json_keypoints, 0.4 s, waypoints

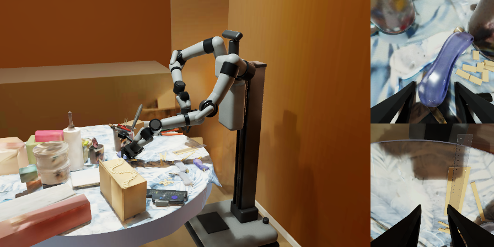R 272 5 103, 0 -1 -100, -21 98 -1, 38. L 632 81 21, 42 -48 -77, -75 -66 0, 57. Camera 908 1767 825, -32 -88 -34, -94 34 0
{"right": {"points": [272.4, 6.1, 222.7, 278.2, -23.4, 103.0, 266.3, 33.0, 102.4]}, "left": {"points": [581.6, 138.3, 113.5, 603.0, 55.6, 20.8, 661.3, 106.6, 21.0]}}

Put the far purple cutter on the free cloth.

{"right": {"points": [272.5, 6.3, 222.6, 278.6, -24.0, 102.9, 266.3, 33.8, 102.2]}, "left": {"points": [580.5, 138.3, 104.3, 601.1, 54.5, 12.0, 661.2, 106.3, 12.5]}}
